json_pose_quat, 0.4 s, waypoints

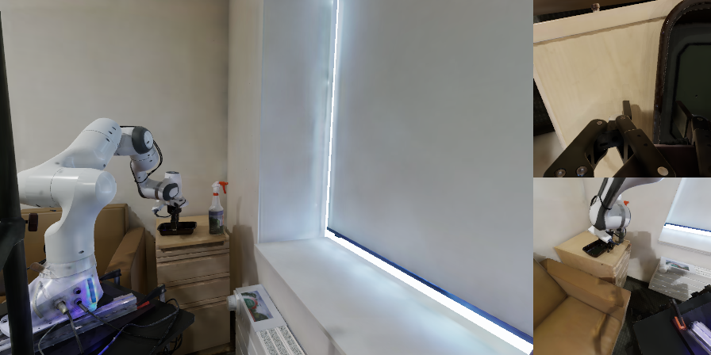R 673 312 37, 15 13 -98, 77 60 20, 50. Camera -379 -821 531, 88 46 -12, 47 -88 2
{"arm": {"position": [0.673, 0.312, 0.037], "rotation": [0.039, 0.437, 0.894, 0.091], "gripper": 0.050}}

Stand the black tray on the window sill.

{"arm": {"position": [0.682, 0.316, 0.028], "rotation": [0.049, 0.436, 0.893, 0.102]}}
